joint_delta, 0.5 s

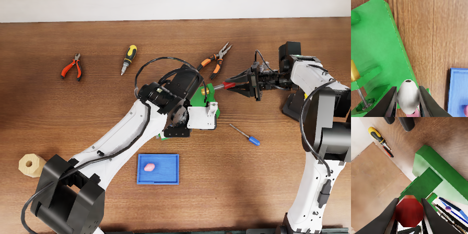R joints -6 132 93 -45 -66 45, 451 -140 82, 12 91 -41, -68 -22 -70, 22. L joints -36 103 81 -52 4 56, 312 10 128, 17 -22 -96, -98 4 -18, 21. Camera 39 34 883, 36 0 -93, -2 -100 -1

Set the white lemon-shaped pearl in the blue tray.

R476505504515534504486 L503396355475571665486
